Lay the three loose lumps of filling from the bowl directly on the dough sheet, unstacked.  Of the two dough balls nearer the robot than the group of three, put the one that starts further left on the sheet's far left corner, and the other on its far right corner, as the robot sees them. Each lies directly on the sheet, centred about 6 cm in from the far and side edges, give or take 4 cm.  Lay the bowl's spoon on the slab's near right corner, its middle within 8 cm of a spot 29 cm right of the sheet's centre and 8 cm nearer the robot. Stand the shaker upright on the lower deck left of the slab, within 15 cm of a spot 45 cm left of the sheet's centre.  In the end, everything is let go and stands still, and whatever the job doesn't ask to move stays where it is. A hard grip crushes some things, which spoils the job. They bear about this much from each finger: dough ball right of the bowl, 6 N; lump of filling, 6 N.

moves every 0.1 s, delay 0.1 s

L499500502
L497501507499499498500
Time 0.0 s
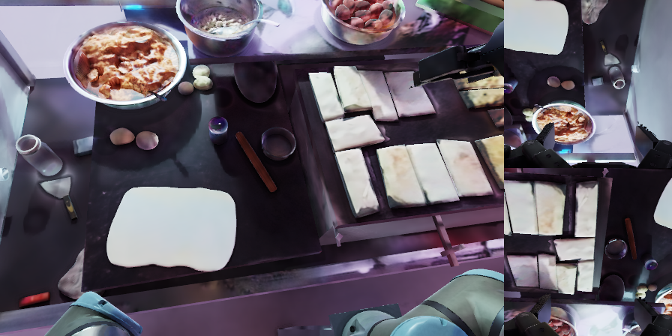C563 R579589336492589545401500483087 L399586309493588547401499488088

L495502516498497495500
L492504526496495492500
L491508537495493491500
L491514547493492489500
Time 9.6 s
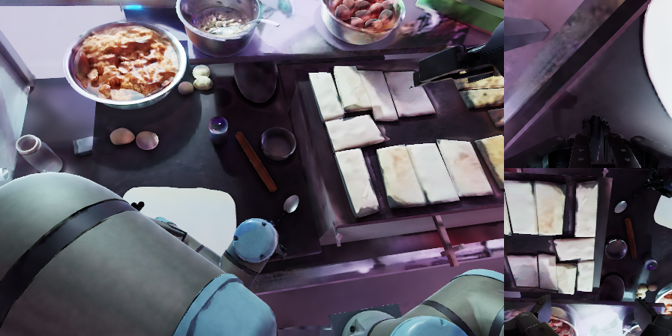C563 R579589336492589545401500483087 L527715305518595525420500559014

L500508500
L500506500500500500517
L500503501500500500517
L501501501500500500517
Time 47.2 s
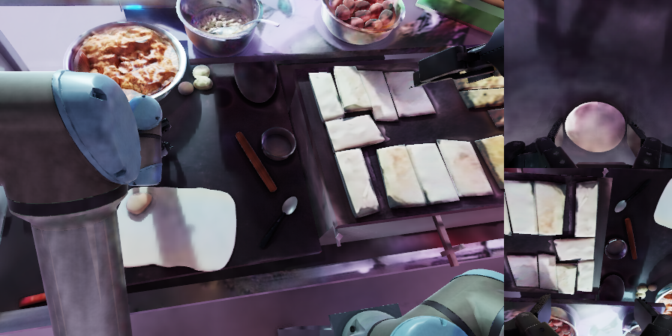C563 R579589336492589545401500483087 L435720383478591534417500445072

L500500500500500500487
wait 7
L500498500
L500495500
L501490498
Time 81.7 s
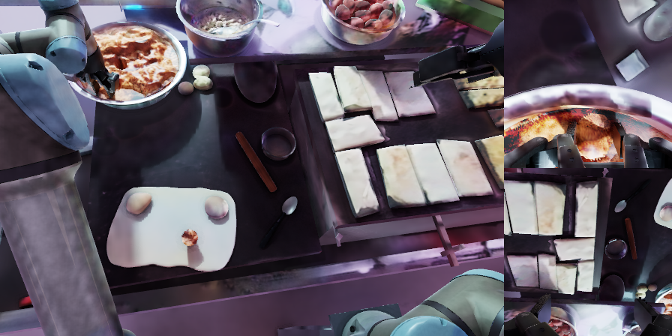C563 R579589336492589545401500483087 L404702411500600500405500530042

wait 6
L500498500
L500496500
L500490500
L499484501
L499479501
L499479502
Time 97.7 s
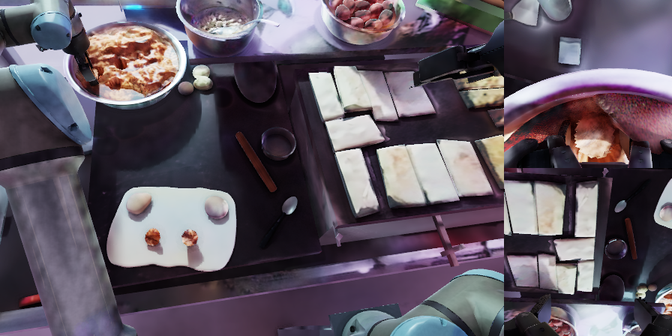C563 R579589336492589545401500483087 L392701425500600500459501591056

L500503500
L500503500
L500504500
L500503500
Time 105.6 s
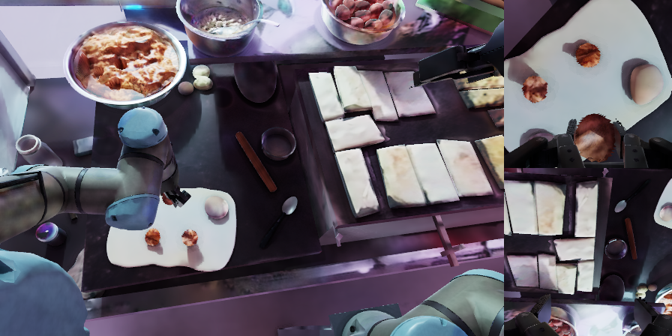C563 R579589336492589545401500483087 L464696325500600500419500559042

hold
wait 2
L500506500
L501512500
L501517500
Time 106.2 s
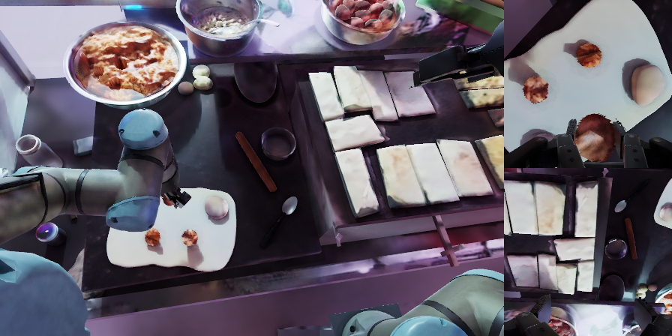C563 R579589336492589545401500483087 L464697325500600500419500559042

L501518499
L500517499
L501517498
L501517498
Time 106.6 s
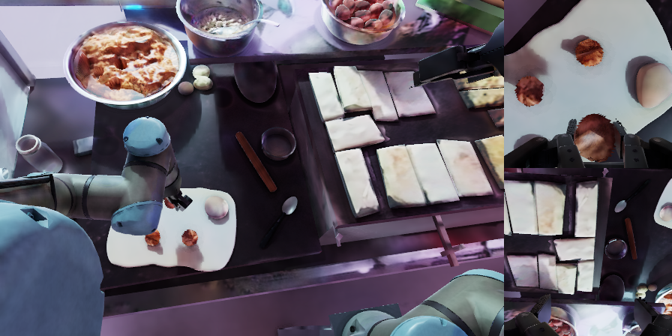C563 R579589336492589545401500483087 L464703325500600500419500559042

L501513498
L500513499
L500514499
L500517499
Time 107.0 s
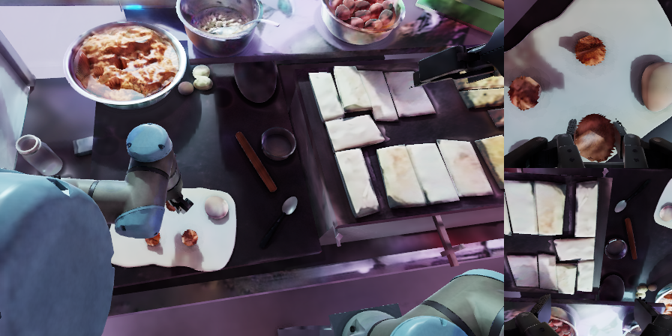C563 R579589336492589545401500483087 L464708325500600500419500559042

L501517499
L501517499
L501518499
L500517498
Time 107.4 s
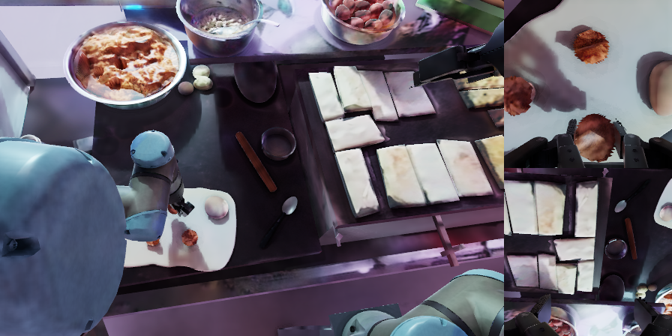C563 R579589336492589545401500483087 L464713325500600500419500559042

L500512499
L500509499
L500507499
L500505500500499500516
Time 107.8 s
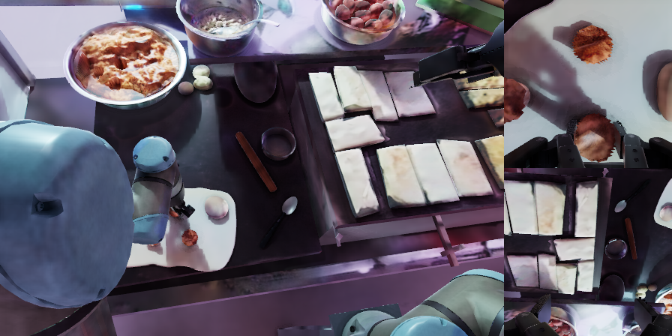C563 R579589336492589545401500483087 L464718325500600500419500559042

L500502500500499500516
L500500499500499500516
hold
hold
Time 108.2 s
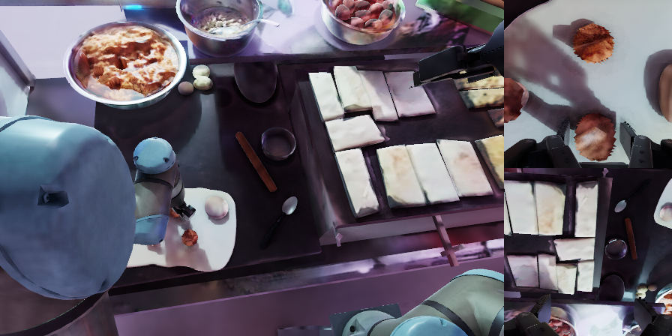C563 R579589336492589545401500483087 L464719325500600500419500559058

hold
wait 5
L500494501500500500530
L500488501500500500530
L500483501500500500529
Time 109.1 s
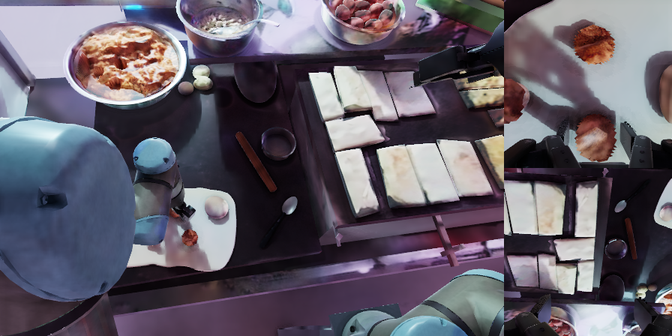C563 R579589336492589545401500483087 L464718325500600500419500558065

L500483501500500500517
L500483501500500500506
L500483501
L500482501
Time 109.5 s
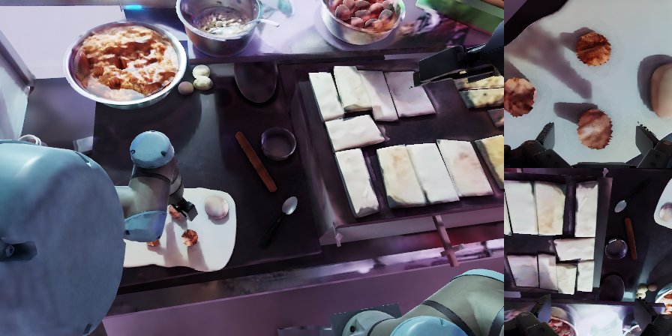C563 R579589336492589545401500483087 L464712324500600500419500558088

L500486501
L500492501
L500497502
L500499502
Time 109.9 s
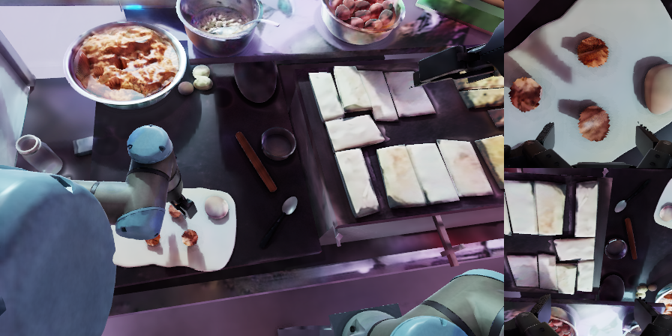C563 R579589336492589545401500483087 L464708324500600500419500558088

hold
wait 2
L497495504
L486480514502496499500
L470458527504492497500
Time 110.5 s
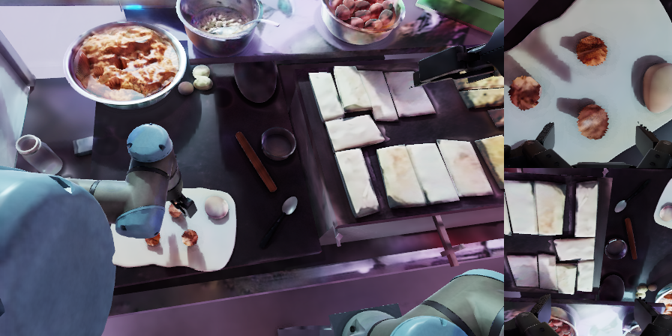C563 R579589336492589545401500483087 L464706325500600500419500558088

L450433538507487495500
L434412539509484494500
L419392533511481493500
L410378519512479494500
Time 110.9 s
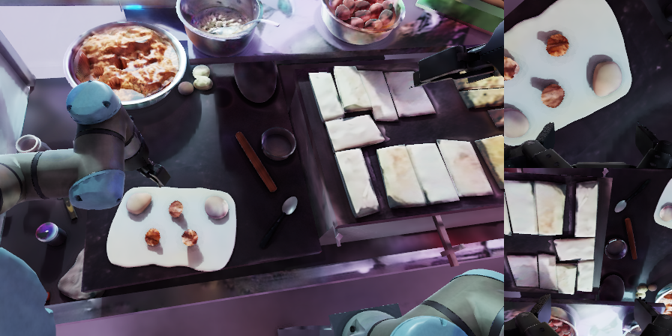C563 R579589336492589545401500483087 L445682338506599509410501544088

L439417508508486496500
L440414494509486497500
L439403480510485497500
L444411482510486499500
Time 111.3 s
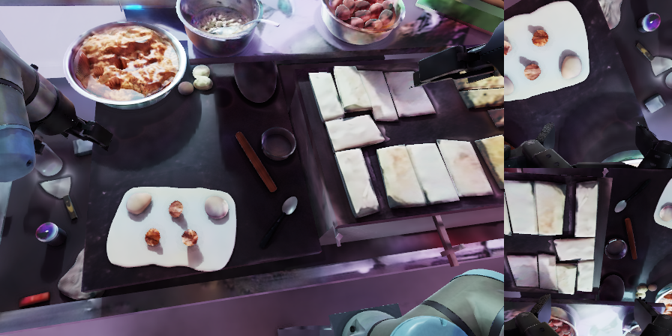C563 R579589336492589545401500483087 L421648340508597522403503526088

L456416471510486500500
L463416459510485500500
L458388441513481500500
L477407442512484501500
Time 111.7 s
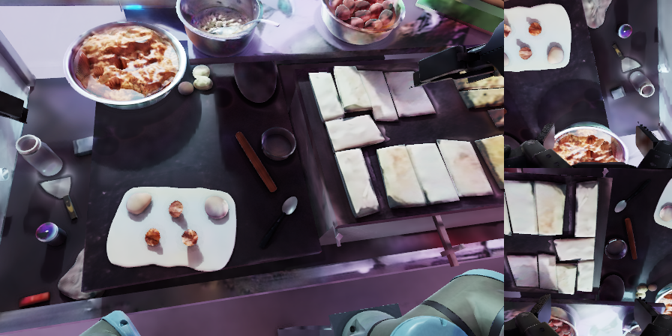C563 R579589336492589545401500483087 L403613328503593536400501506088

L491426449510486502500
L499448461507489503500
L502468476504493502500
L501487490502497501500
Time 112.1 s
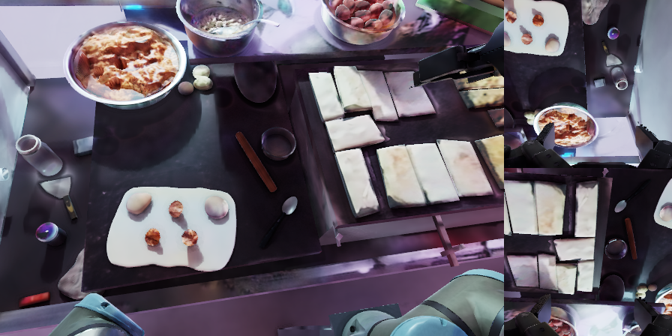C563 R579589336492589545401500483087 L399588311494588547401499489088

L501497497
hold
hold
hold
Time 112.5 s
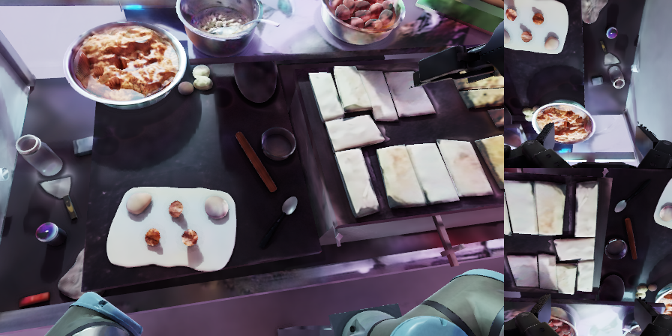C563 R579589336492589545401500483087 L399585309493588548401499488088

hold
hold
hold
hold
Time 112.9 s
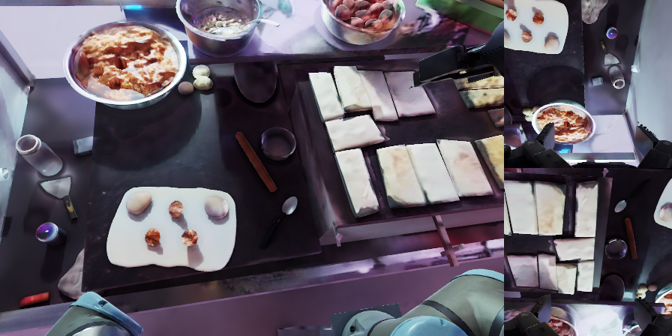C563 R579589336492589545401500483087 L399586309493588548401499488088

hold
hold
hold
hold
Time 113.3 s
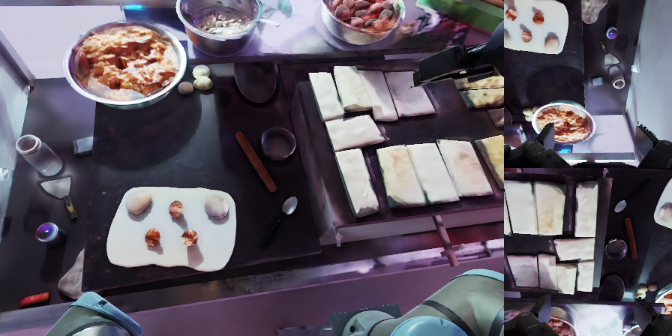C563 R579589336492589545401500483087 L399586309493588548401499488088

hold
hold
hold
hold
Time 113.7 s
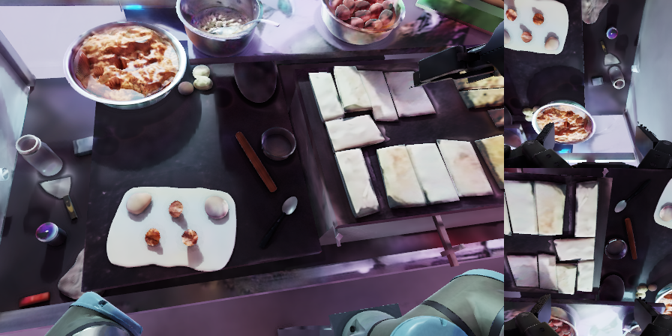C563 R579589336492589545401500483087 L399586309493588548401499488088

done
